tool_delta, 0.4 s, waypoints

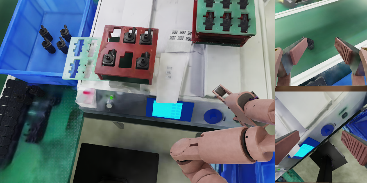R 239 620 157, 5 96 29, 62 19 -76, 81. L -766 696 405, -59 71 39, 54 -1 84, 60. Camera 875, -7 94 33, 100 7 0

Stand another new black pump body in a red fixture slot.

R500500500 L483454556524500477501
